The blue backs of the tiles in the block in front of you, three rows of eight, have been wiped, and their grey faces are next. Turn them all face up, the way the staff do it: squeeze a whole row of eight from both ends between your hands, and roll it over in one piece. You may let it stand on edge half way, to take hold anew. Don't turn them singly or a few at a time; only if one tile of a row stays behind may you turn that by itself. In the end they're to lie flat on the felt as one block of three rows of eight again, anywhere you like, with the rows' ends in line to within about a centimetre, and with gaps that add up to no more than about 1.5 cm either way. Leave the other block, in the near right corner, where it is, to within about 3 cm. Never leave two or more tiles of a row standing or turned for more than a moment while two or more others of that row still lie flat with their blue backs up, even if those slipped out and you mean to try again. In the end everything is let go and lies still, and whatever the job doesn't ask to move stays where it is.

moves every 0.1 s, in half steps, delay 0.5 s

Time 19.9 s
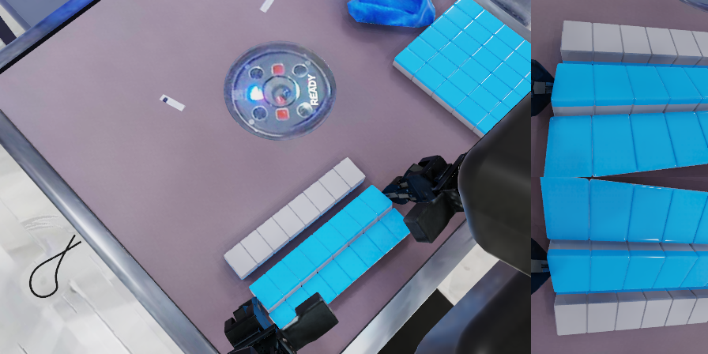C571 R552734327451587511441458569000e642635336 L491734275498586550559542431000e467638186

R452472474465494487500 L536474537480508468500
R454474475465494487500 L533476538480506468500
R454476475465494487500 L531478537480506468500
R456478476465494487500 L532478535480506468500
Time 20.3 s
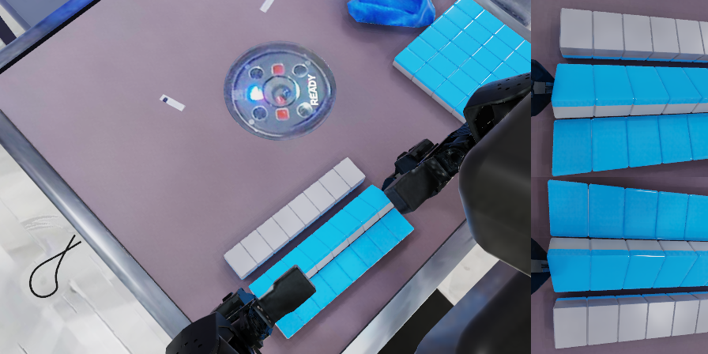C571 R552732326468594491436485576000e638634341 L491732275515594531564515424000e463637192

R457480478466494486500 L531480534480506468500
R460484477465494485500 L532482532480506468500
R460484477465496485500 L532484532480506468500
R462486478465496485500 L530484531478506467500
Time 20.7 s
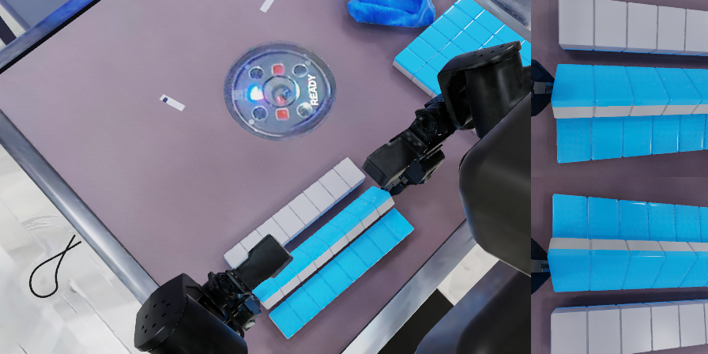C571 R552731326485594470436514576000e630636345 L491731275532594509564486424000e460638201

R461488480465494485500 L528486530478506467500
R461490480465494485500 L528490530478504467500
R461492480466496486500 L529494528479504470500
R461494480467498488500 L529494528479504470500
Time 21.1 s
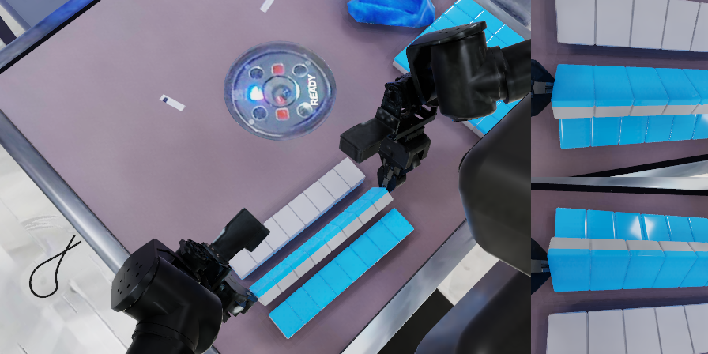C571 R552731326502587450442542570000e620639347 L491731275549587490559459430000e460639211

R467500481479498496500 L524500525491502480500
R474506486493498503500 L520506520501502491500
R487502491498498503500 L513502509503502495500
R494500498 L508500503501502498500
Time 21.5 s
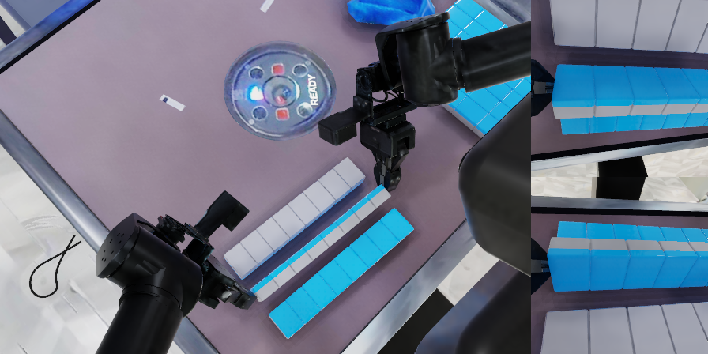C571 R552732327517572433451565558000e609642348 L491731275564572473549435442000e461641223

R494498498499498502500 L505498503
R501498503504500505500 L500498500506500502500
R506498506509500508500 L495498497510500506500
R512498508509500508500 L495498492509500508500
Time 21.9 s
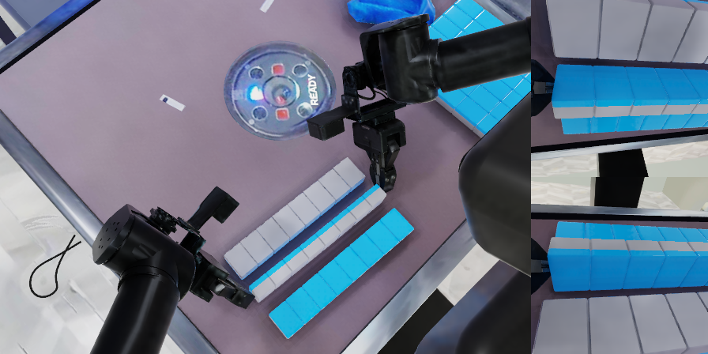C571 R552734327520567429455571554000e602643347 L490734276567567469546429446000e464643229

R515500510508502505500 L493500488507500507500
R510502506505502503500 L495498492505500503500
R505500503516500512500 L497500498514500511500
R499500502526500522500 L501500503526500522500
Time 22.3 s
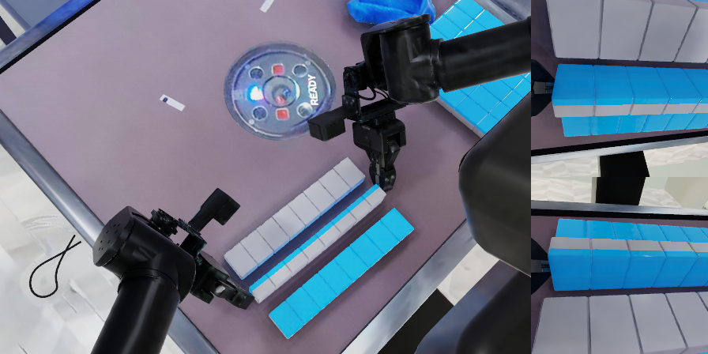C571 R551734328518570431452567556000e604643347 L490734275565570471547433443000e463642227

R506496499529500526500 L504496498530500524500
R507498497529500526500 L507496497530500524500
R509498496527500524500 L507498497530500524500
R508498495527498524500 L507498497530502524500
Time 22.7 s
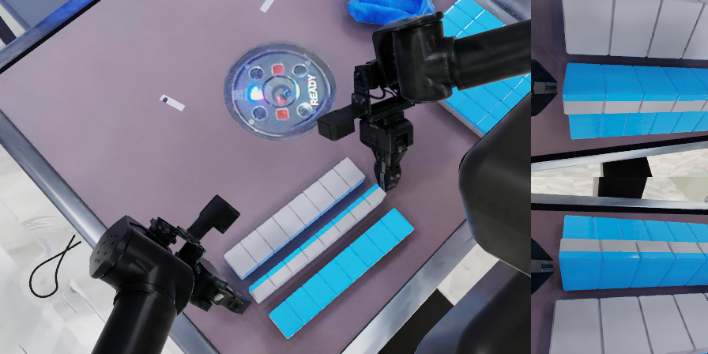C571 R553735329513577437448559562000e611641348 L488735274560576477552440439000e461641221

R508500498530500524500 L507498497528502523500
R508500495528500523500 L508498495528500523500
R509500494527500524500 L506498494530500524500e517498444
R509500494527500524500 L509500494528500523500e518500445
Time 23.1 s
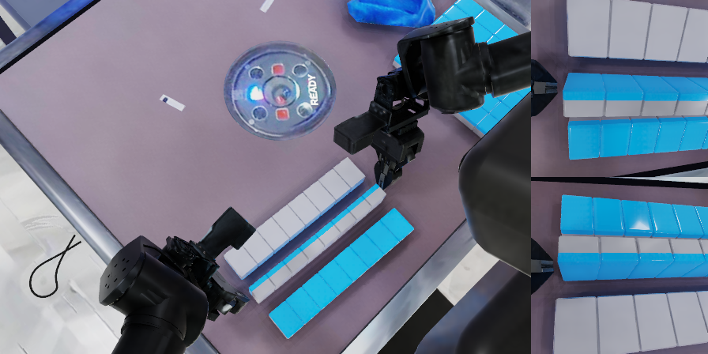C571 R552735330497590456440533572000e622638347 L488735275544590496561467428000e459639209

R510500492528498523500 L512502493528500523500
R508500491528498523500 L509500494528502523500
R509502489525500523500 L510502492526502522500
R511504490525500523500 L510502492528500523500
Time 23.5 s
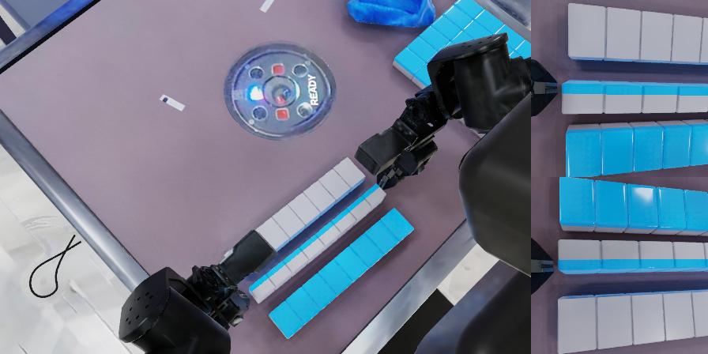C571 R551735331478595478436503577000e632635344 L487734276525595517565497424000e461637198

R511504490528498523500 L513504491528500523500
R510504488528498523500e526508467 L514504490526502522500
R510504488525500523500e523510465 L513504491526502522500
R510508488525502523500 L508506491528500523500
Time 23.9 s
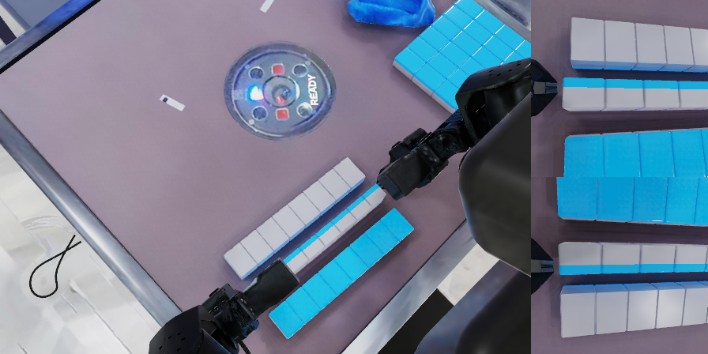C571 R551734331461592499438474574000e639634341 L486734276507592538562526426000e464637190

R510508492526500522500 L508508491528500523500
R508508488526500522500 L510508492526500522500
R507508493516500512500 L510508492514500511500
R508510488 L509508494
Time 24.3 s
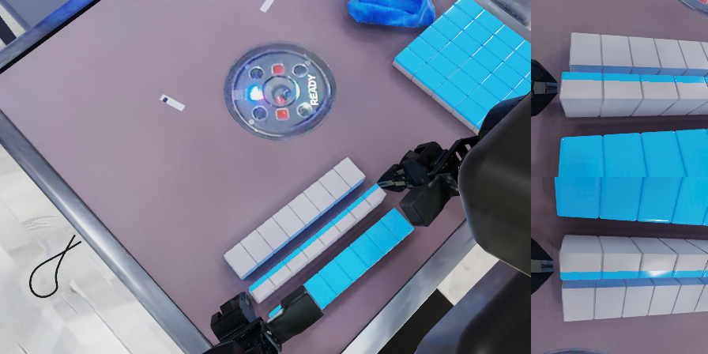C571 R551734331444581518446447565000e643635336 L487734276491581558555553435000e468638184

hold
hold
L503500502
L503500502
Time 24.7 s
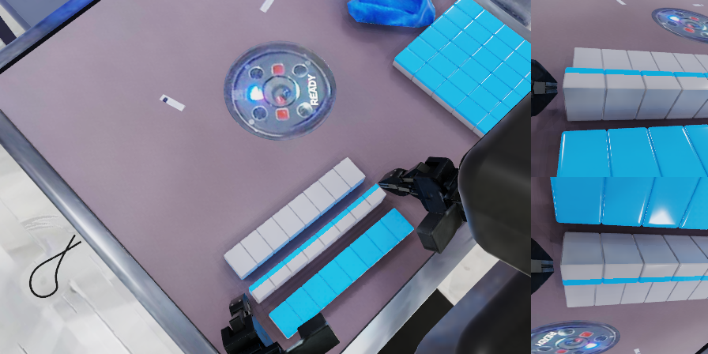C571 R552734330433567532455429554000e645637331 L487734275480567571546571446000e472640182

hold
hold
hold
R490498489 L511498509
R481496478497498501500 L520496517501502498500
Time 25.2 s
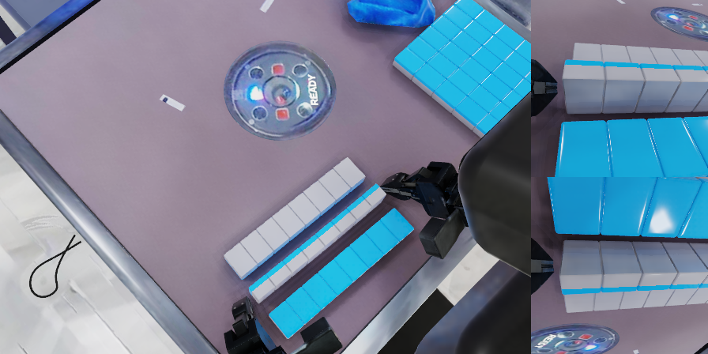C571 R552735330433567532455429554000e645638330 L488735275480567571546571446000e473640182

R474492469495498504500 L530492519503504495500
R473488476496498507500 L530490519504504493500
R467486467492496509500 L539486525505504492500
R460482458491494511500 L548484528508506491500
R461472461489494510500 L548474528506506490500
R461462461487494506500 L545462529504506486500
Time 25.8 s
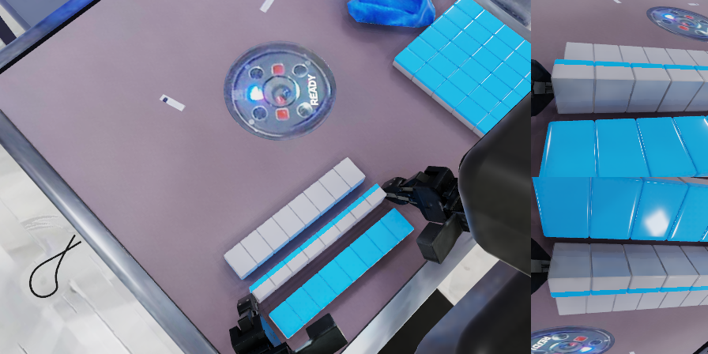C571 R551735328433567532454429554000e645639329 L489735277481567571546571446000e473641182

R463458462478494500500 L547460530495506478500
R459460464472494496500 L544460531489506472500
R456462469468494491500 L543462537486506470500
R454464468464494489500 L541466536483508468500
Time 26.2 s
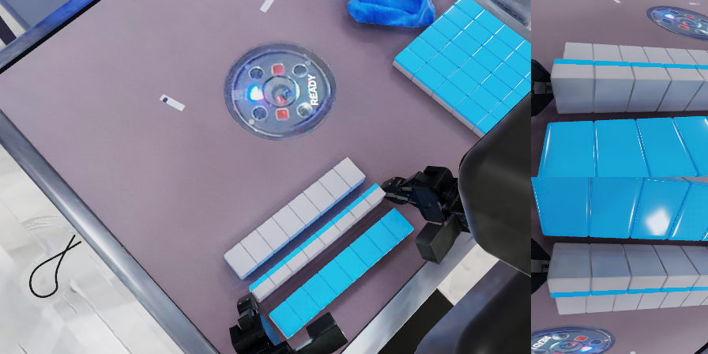C571 R551735328434568531454430554000e644638330 L489735277480568571545570445000e473641183

R453466470464494489500 L540466538483508468500
R453466470464494489500 L539468539483508468500
R453468470464494489500 L540470538483506468500
R453470473464492489500 L539472539483506468500
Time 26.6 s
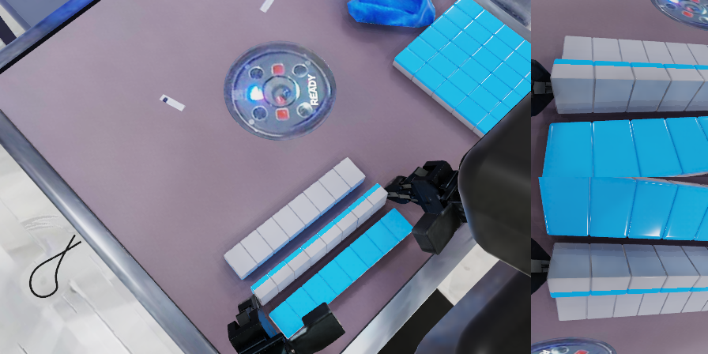C571 R552733327444580520446445564000e644636333 L491733276490580559554554436000e470639184

R453474473464492489500 L540476538481508467500
R452478474464494489500 L536478537480508468500
R452478472465494487500 L534480536480506468500
R453480473465494487500 L535480534480506468500
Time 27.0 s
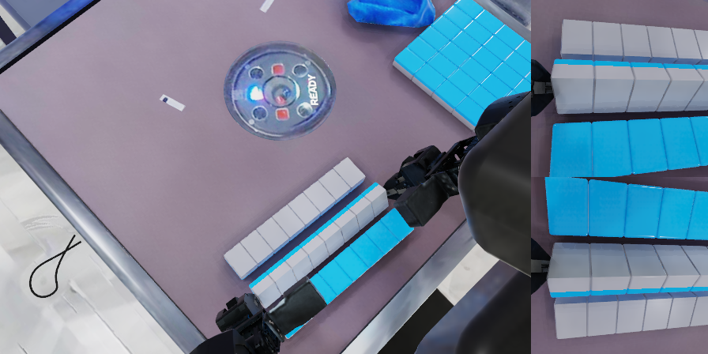C571 R552732327460592501438472573000e641634338 L491732275506591541562529427000e465638188

R455482471465494487500 L533482533480506468500
R456484472465494487500 L533484530480506468500
R456486472464494486500 L533488530480506468500
R460488474464494486500 L533488530478506467500
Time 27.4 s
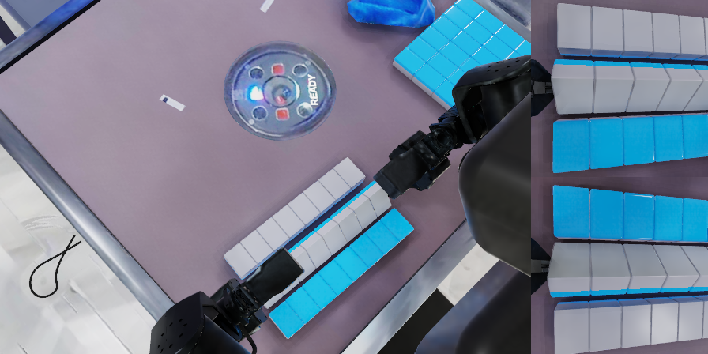C571 R553732327477595480435500576000e635635342 L492732276524595520564500423000e462638196

R458488476464494486500 L531490529478506467500
R460488474465496485500 L529490528478506467500
R456490476465496485500 L528492530477506469500
R456494479464496486500 L527494532477504469500
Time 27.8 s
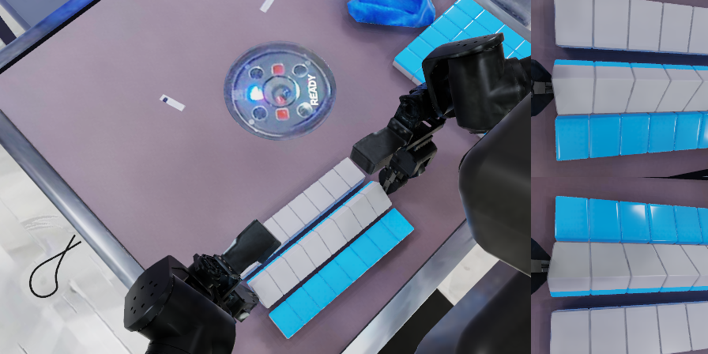C571 R553733327494592460438528574000e626638345 L491733275541591500562472427000e461640206

R454496483465496487500 L525496535480504468500
R453496484468496487500 L525498535480504468500
R451496488479496496500 L520498536491502480500
R450496489490498505500 L517498537502500489500
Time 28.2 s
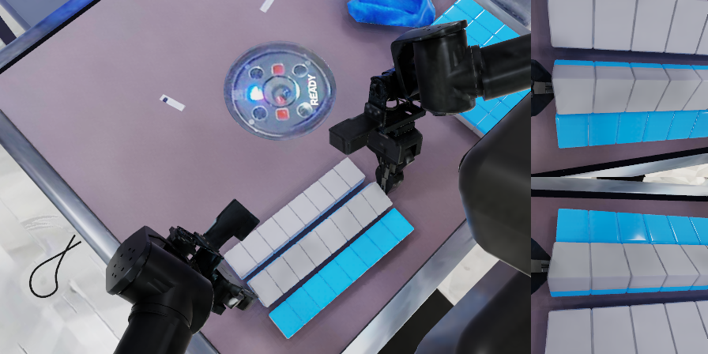C571 R553734327510580441446554565000e614642346 L491734276557580481554446436000e462642219

R464494486493498507500 L518494528504502493500
R475496484496498507500 L520494520504502493500
R487498491498498503500 L512496510503502495500
R496500500499500502500 L503498502501502498500
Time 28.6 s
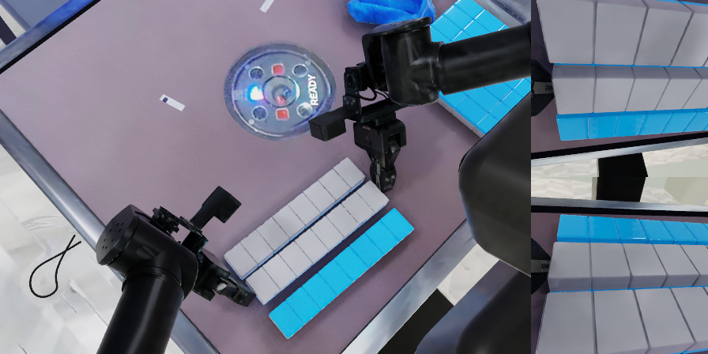C571 R551736329520568429455571554000e601644345 L490736277567567469546429446000e466644231

R506498506 L494496494
R516498515502500501500 L483496486500500500500
R533494493 L501494465
R542492468 L524492451
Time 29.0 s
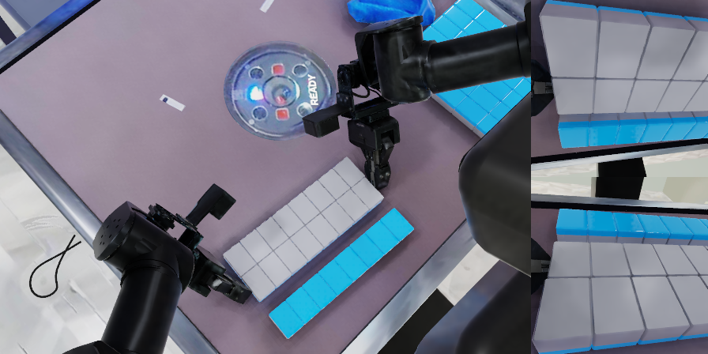C571 R550737330520567429455571554000e598645345 L489737278567567469546429446000e467644234

R544492454 L537492450
R527496472 L522494469
R521500478 L518498476
R518502479 L520502477
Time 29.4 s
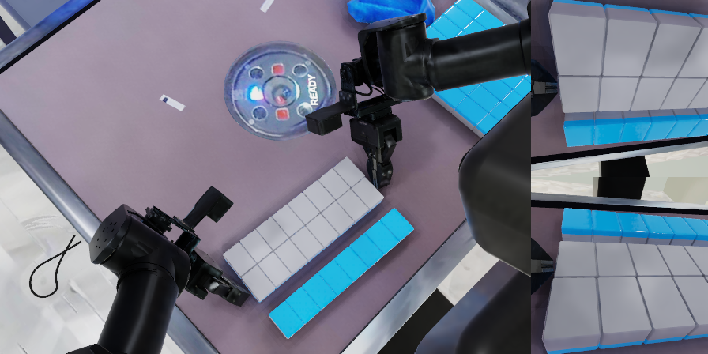C571 R552737331520568430454570555000e601644345 L487737275567568469546430446000e466644231

R520502477 L521504475
R517502480 L517502480
R512500484 L514502485
R510500488 L511502486
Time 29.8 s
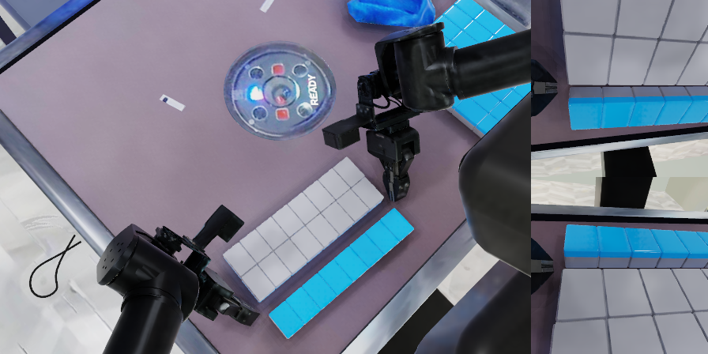C571 R558736324520568429454570554000e609644345 L493736268567567469545430445000e464644223

R509500489 L510500488
R512500489 L510500488
R510500488 L510500488
R507500493 L506500490
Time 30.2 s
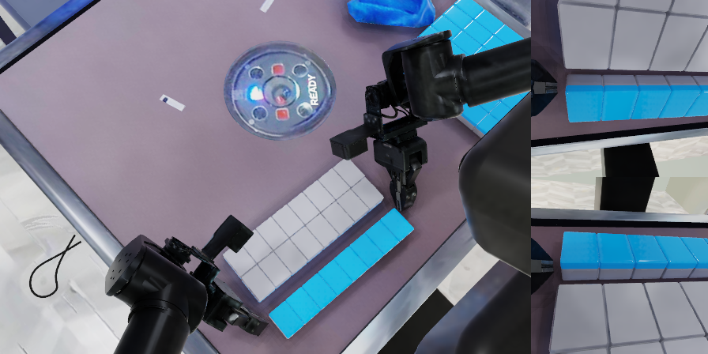C571 R562737320520568429454570554000e611644345 L497737264567567469545429445000e464644220

R504498498 L502500494
hold
hold
hold
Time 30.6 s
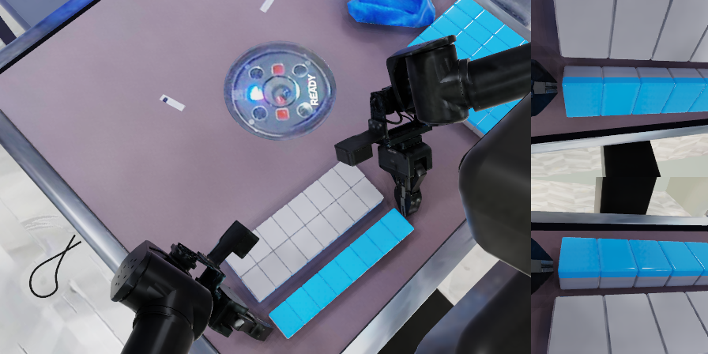C571 R563737317520568429454570554000e613644344 L499737262567567469545429445000e464644218

R489498491 L511498509
R480496483497500501500 L521496518
R472492477495498504500 L528492523503502495500
R475492479495498504500 L525492521504502493500
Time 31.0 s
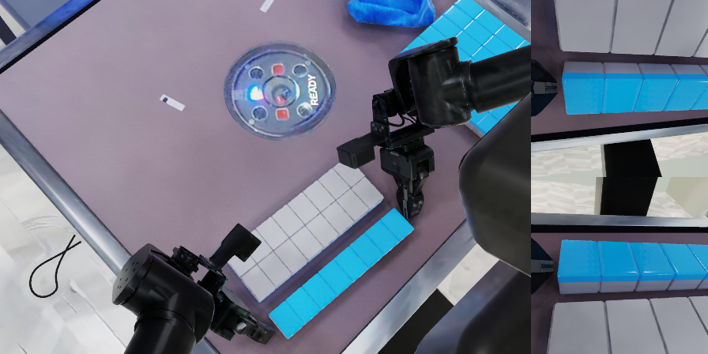C571 R564737317520568429454570554000e613644344 L499737262567567469545429446000e464644218

R471490479494498506500 L528490523507502493500
R464486475492498509500 L534486529507502493500
R462476478495498511500 L529476533509502494500
R459466483499498513500 L525466535512504496500
R460462481505496522500 L525462535522504502500
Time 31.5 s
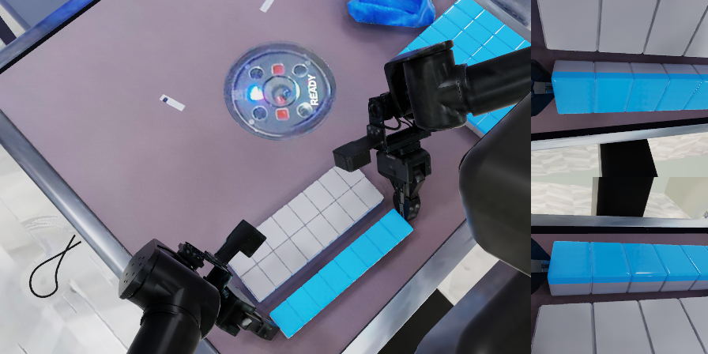C571 R562737315520567429455571554000e613645344 L501737263568567468545429446000e465645219

R462466478512496529500 L527464532528504508500
R467468470516496531500 L533466526534504510500
R469472466519496533500 L537470524537504512500
R472472463521494535500 L542472520536506514500
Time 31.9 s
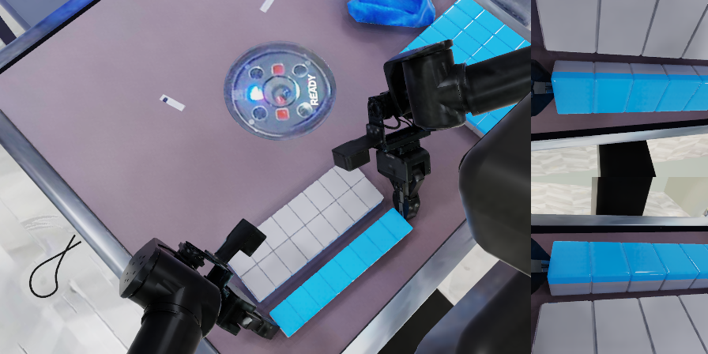C571 R561736316519569430455570556000e614644344 L501736264566568470547430446000e464644217

R474472459519494533500 L546472517536506514500
R473474457518496535500 L547472516537506512500
R472474454518496535500 L549472517537506512500
R475474453518494535500 L550474518535506513500
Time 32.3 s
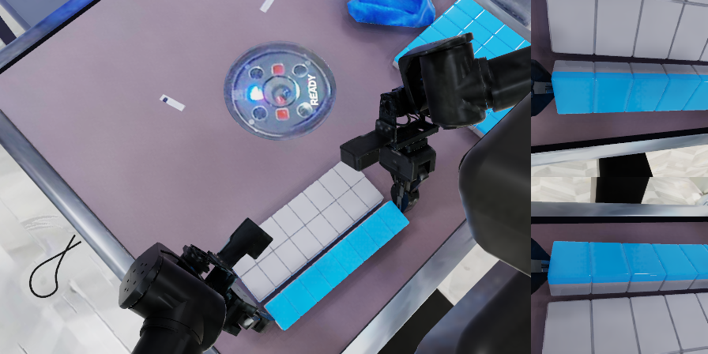C571 R559733318507583445445550567000e622640345 L498734267554583485557451434000e462641209

R474474452518494535500 L553474517535506513500
R472476451518494535500 L553476517537506512500
R471476448515494536500 L554478513536506511500
R472476447515494536500 L555478514536506511500
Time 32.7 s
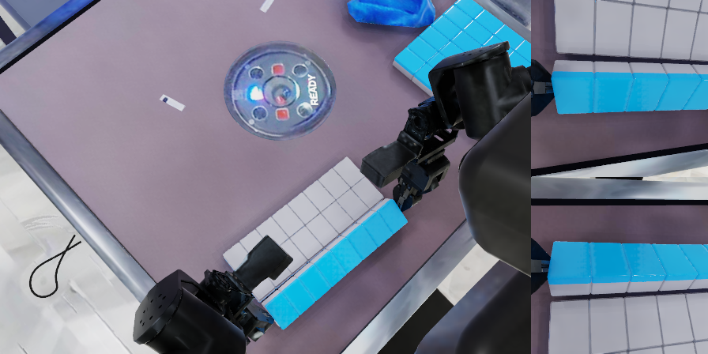C571 R559732319491593465438522575000e632636343 L498732267537593504563478426000e462638198

R474478448518496535500 L556478517537506512500
R472480447516496534500 L557480515536506511500
R473482445516496534500 L557482515536506511500
R473482449516496534500 L556484517536504511500
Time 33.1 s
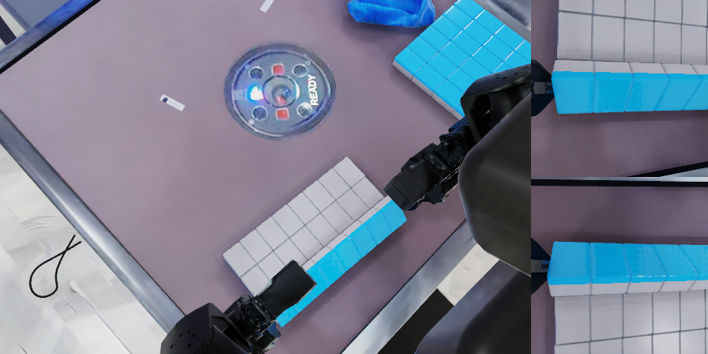C571 R558731319473595486436493577000e640633340 L497731268519595525565507424000e464637189

R474484448516496534500 L557486515536504511500
R473488449516496534500 L554488516536506511500
R473492449516496534500 L554492516536504511500
R472496451517496532500 L551496516534504510500
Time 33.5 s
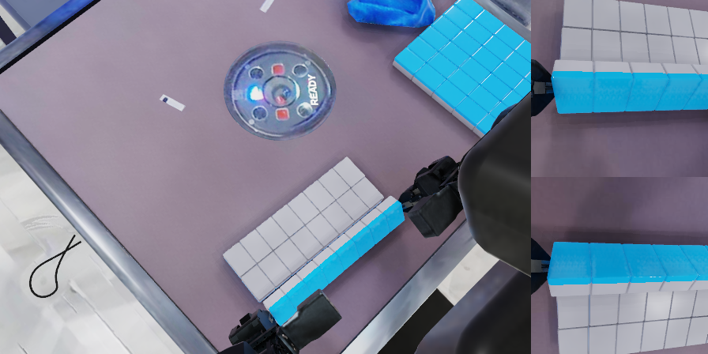C571 R558730320455589507440464572000e645632336 L497730268501589546560536429000e467636183

R474498452516496531500 L551498516531504510500
R478504457504496519500 L544502514519504503500
R484510466495496508500 L538508510507504493500
R486504481494498506500 L518504509503502495500
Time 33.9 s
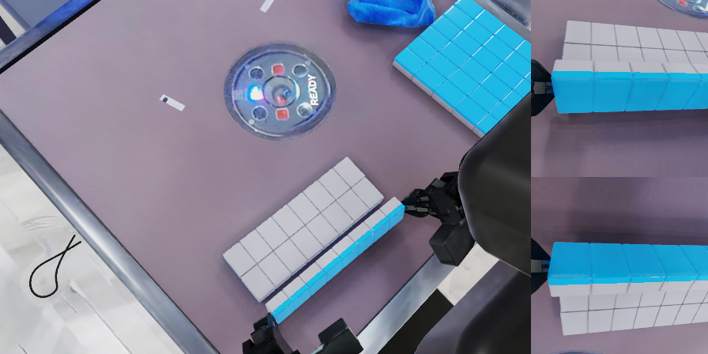C571 R558730320440576525449439561000e648634331 L497730268486575564552561440000e472638179

R491500492496500502500 L507500507502502497500
R493498496 L504498505501502498500
R498498499494500498500 L498498499496500495500e501494491
R502498504492500495500 L493498496493500493500e495490492
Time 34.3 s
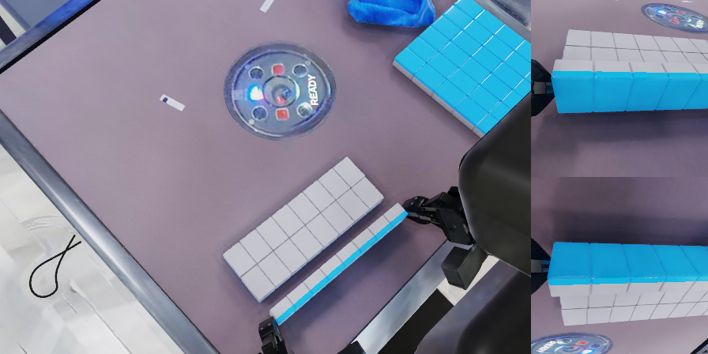C571 R560733318433567532454429554000e648637326 L499734266480567571546571446000e476640178

R504496509492500495500 L489498495493500493500
R506498513493500493500 L485502493492500495500
R504500512494500494500 L487498499495500497500
R497498508487500487500 L493498500484500488500
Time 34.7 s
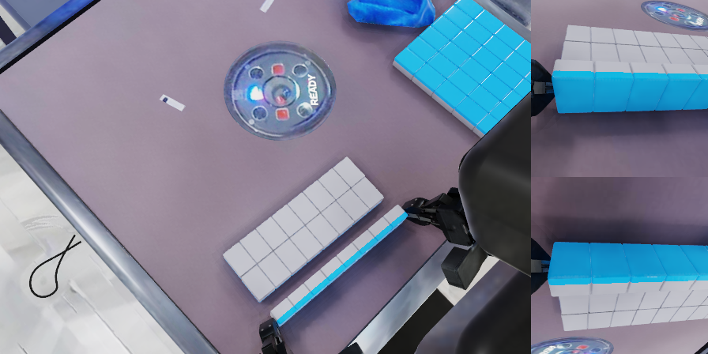C571 R560734318434569531454431556000e648636327 L499734266482569570547569445000e475640178

R498500503475498479500 L497500501474500478500
R492492509472500477500 L491492511475500477500
R492492512472500477500 L491492511475500477500
R488492511474500478500 L491494511474500478500
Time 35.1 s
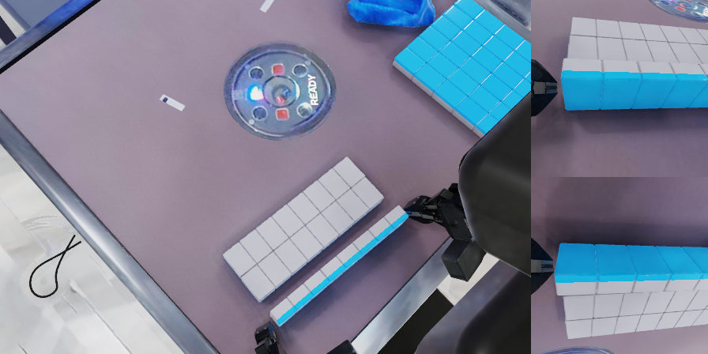C571 R561734319438573526451437560000e649634330 L497734265485573566550564441000e473638177

R490494512474500478500 L491494511472498477500
R488494511474500478500 L492494512472498477500
R490494512475500477500 L491494513475500477500
R490496512473500476500 L490496512475500477500
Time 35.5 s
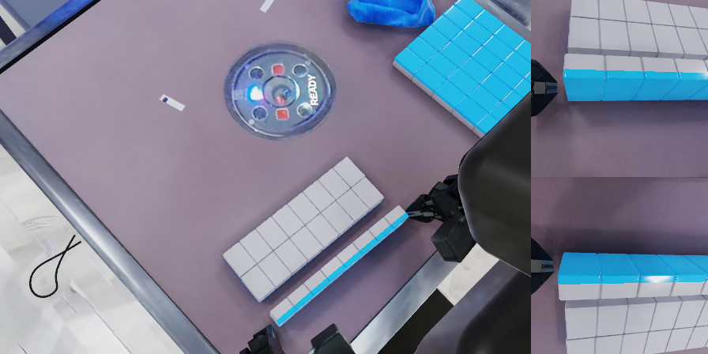C571 R563735318453588508441461571000e647632334 L498735263500587549559539430000e469636179

R488496511472500477500 L488496511474500478500
R488498516474500478500e469520508 L490496512472500477500
R489498514474502478500e464522508 L491498511472500477500
R489498510472502477500 L490500512474498478500
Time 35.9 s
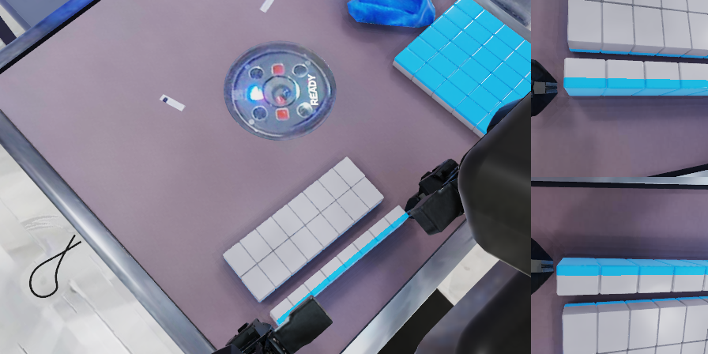C571 R563735318470595488436489576000e643632338 L499735263517594528564510424000e466636185

R489498510473500476500 L491500511472498477500
R489500510473500476500 L492500509472500477500
R488500507473500476500 L492500509472500477500
R490500508472500477500 L496500507470500476500
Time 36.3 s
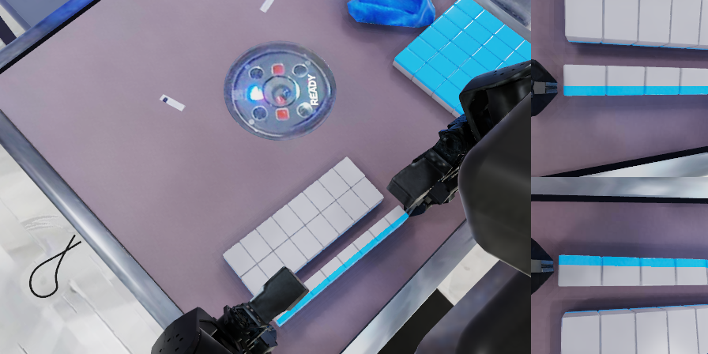C571 R563735318488593467436518575000e637635341 L498735263535593507563481424000e463638193

R490500505472500477500 L495500508470500476500
R491502506473500476500 L495502508472500477500
R490500505471500474500 L494502506472500477500
R491500506484500485500 L495502504484500488500
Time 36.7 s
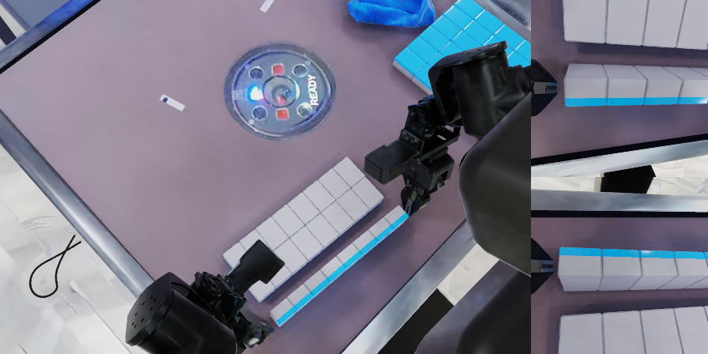C571 R563735318505585447443546568000e627639343 L498734263552584487557454432000e462641204

R491502506 L494502506
hold
hold
hold
